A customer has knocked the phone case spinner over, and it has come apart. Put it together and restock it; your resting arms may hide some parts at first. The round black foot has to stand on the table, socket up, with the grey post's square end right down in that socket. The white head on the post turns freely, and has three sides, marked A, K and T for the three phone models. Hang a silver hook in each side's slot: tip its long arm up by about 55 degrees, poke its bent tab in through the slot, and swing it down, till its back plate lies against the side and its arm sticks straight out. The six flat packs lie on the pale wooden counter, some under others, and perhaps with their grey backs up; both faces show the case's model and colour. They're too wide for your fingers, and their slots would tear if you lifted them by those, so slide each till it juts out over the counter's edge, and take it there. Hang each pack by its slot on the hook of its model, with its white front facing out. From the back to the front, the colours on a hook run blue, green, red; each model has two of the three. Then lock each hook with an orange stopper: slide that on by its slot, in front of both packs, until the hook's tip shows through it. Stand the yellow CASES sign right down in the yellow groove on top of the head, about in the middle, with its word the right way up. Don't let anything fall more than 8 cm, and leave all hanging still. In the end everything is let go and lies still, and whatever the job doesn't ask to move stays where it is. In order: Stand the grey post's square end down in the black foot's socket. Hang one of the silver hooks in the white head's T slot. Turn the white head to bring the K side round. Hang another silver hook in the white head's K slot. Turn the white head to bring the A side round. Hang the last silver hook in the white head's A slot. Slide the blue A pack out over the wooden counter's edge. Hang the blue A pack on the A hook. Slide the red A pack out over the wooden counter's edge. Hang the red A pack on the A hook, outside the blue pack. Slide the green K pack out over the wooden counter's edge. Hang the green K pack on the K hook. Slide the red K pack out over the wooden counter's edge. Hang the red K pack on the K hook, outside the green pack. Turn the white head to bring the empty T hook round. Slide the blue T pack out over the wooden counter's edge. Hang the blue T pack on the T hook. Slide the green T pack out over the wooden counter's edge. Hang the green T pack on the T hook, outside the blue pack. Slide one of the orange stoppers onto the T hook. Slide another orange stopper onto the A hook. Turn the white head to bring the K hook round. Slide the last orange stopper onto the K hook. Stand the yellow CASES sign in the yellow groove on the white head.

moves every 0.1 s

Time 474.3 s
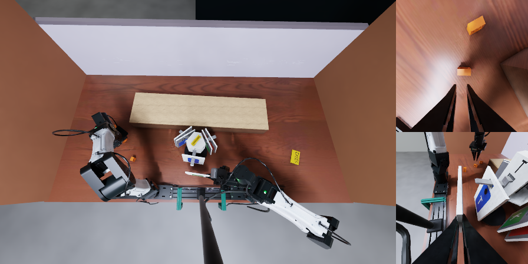C570 R517690261413547514515499599007 L401710312480597515559500581016

R485515505495504500494
R484508506498504502494
R485507505499503502494
R492502508499503502494
R496494512500502503494
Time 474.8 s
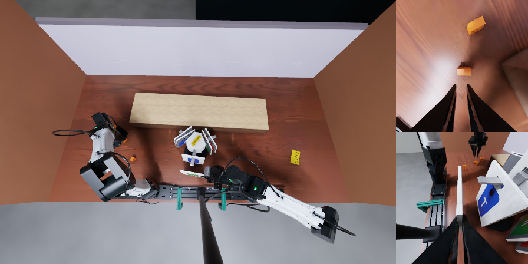C570 R511694262413548514517501599007 L401710312480597515559500581016

R497488513501501505494
R496483512502500506494
R495481506503498506494
R495481503503498506494
R494480502504498506494
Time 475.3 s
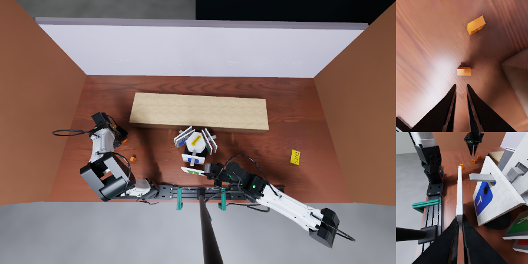C570 R512695265414548516519503598007 L401710312480597515559500581016

R495480503504498506494
R495480503504498506494
R495480503503499506494
R495480503503499506494
R495480503503499506494
R495480503503499506494
R495480503503499506494
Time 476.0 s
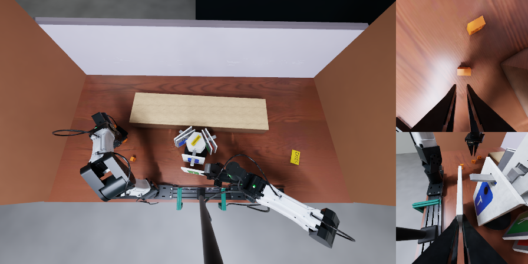C570 R512694265414548515519502598007 L401710312480597515559500581016

R495480503503499506494
R495483502503499506494
R497489501502499504494
R499495501
R499496501
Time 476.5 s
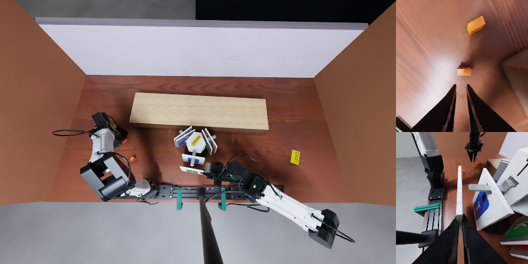C570 R511691265411544515518502598007 L401710312480597515559500581016

R499497501
R499497500
R499497500
R499497501
R499497501
R499497501
R499497501
R500497501
R500498500
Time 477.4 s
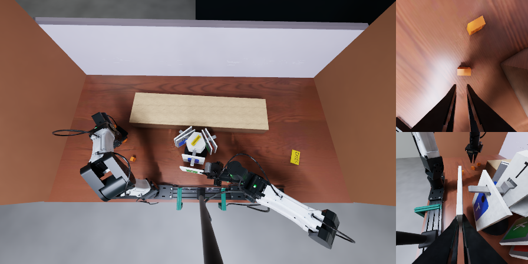C570 R511690266411543515518501598007 L401710312480597515559500581016

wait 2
R499500502
R499501504
R499502506502500500494
R499505506
R500504503
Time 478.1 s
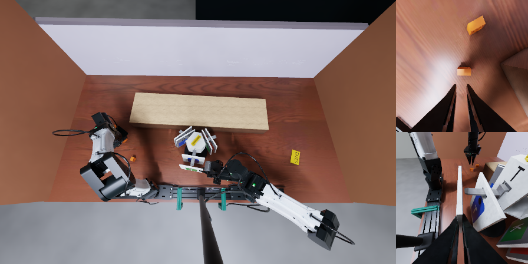C570 R510690268411542517518500598007 L401710312480597515559500581016

R501505501
R501504499
R501504499
R501504499
R501504499
R501504499
R501504499
R501504499
R501504499
R501504500
R501504500
R501504500
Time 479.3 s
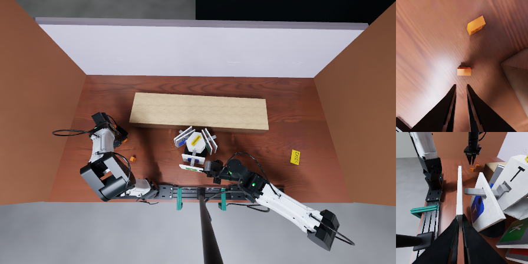C570 R510690268411542516518499598007 L401710312480597515559500581016

R501504500
R501504500
R501504500
R501504499
R500503499
R500503499
R501503499
R501503499
R500503499
R500503499
R501503499
R501503499
R500504501
R500505502499500499494
R501505503
R502504503
hold
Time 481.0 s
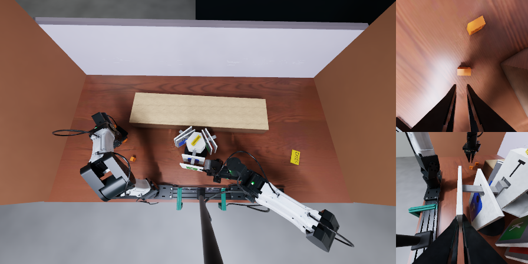C570 R511691269411544516518500598007 L401710312480597515559500581016

hold
R500500498
R501500498
R501500498
R501500498
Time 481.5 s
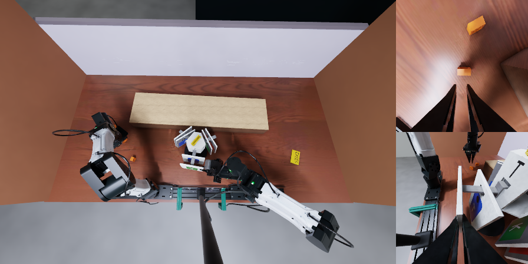C570 R511691269411543516518500598007 L401710312480597515559500581016

hold
hold
hold
R501501499
R501502499
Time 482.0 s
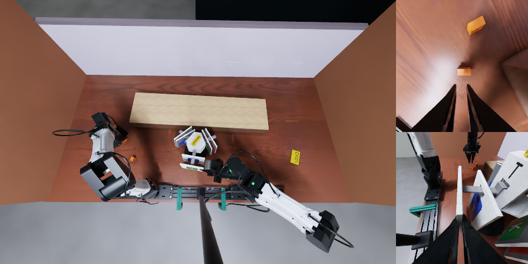C570 R511691269411543516518500598007 L401710312480597515559500581016

hold
hold
hold
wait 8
R499499503
R497498506501500501494
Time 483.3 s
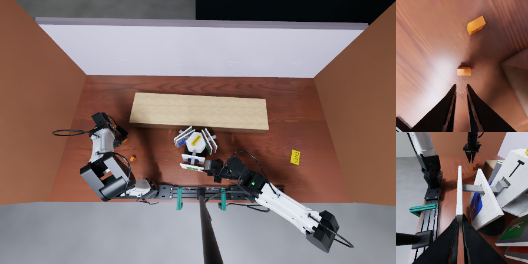C570 R511691269411543516518500598007 L401710312480597515559500581016

R498499507
R499498509
R500498508
R499497506
R498496504
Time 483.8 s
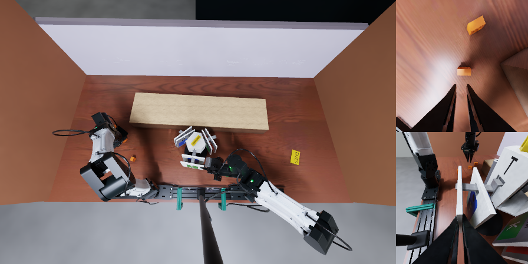C570 R511692271411543516518500598007 L401710312480597515559500581016

R498496503
R499497502
R501498501500500500494
R501497501
R500497501
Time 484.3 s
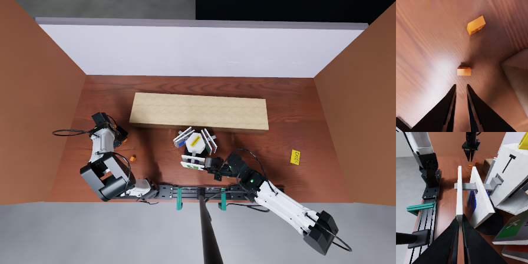C570 R512692271411544515517501598007 L401710312480597515559500581016

R499496502
R499496502
R499496502
R499496502
R499496502
R499496502
R499496502
R499496501
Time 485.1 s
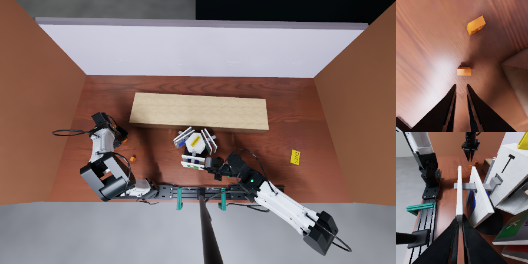C570 R512692271411544515517501598007 L401710312480597515559500581016

R499496501
R499496501
R499497501
R499497501
R499496501
R499497501
R498496501
R499497501
R499497501
R499497501
R498496501
R498497501
R499497501
R499496501
R499496501
R499496501
R498496501
R498496501
R499496501
R499496501
R499496501
R499496501
R498496501
R499496501
R499497501
R499498500
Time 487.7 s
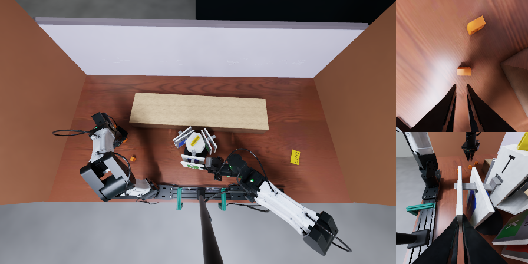C570 R512692271411544515517501598007 L401710312480597515559500581016

R499498500
R499498500
R499497500
R499498500
R499498500
R499498500
R499497500
R499498500
R499498501
R499498501
R499498500
R499498500
R498497504501500501494
R498496508
R498496508
R499497507502498501494
R499497506502497502494
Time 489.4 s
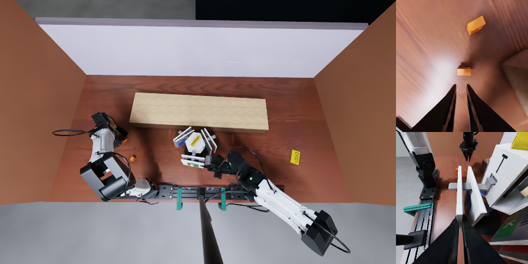C570 R512692274412544516518501598007 L401710312480597515559500581016

R499498506502497502494
R498498504501498501494
R499499502
R499499502
hold
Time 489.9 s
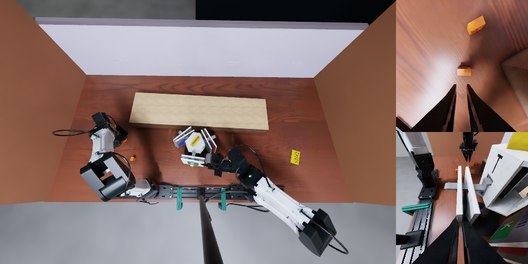C570 R512693276411544515517500599007 L401710312480597515559500581016

R500500500
R501501498
hold
R501502499
R501503499
R501503499
R501503499
R501503499
R501503498
R501503498
R501503498
R501503498
R501503498
R501503498
R501503498
R501503498
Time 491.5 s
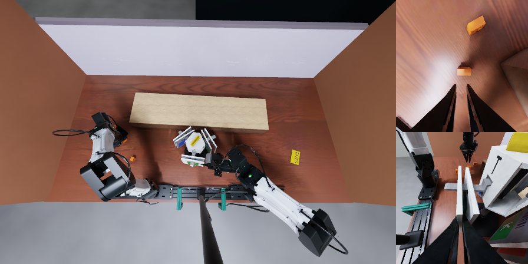C570 R512692276411543515517500599007 L401710312480597515559500581016

R501504498
R501503499
R500502499
R500502499
R500502499
R500502499
R500502499
R500502499
R500502500
R501502500
R501502500
L498507502500501501532
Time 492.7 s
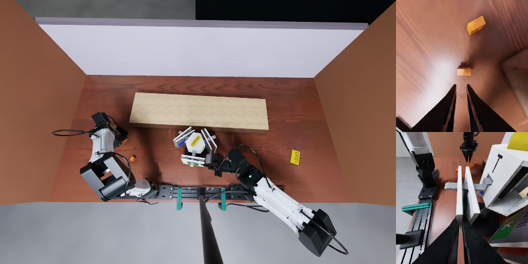C570 R512693275411543515516500599007 L401710312479597515559500581025

L497514504500502501532
L497522505500502501514
L499527500497502500500
L500525499497502500500
L499521498497502500500
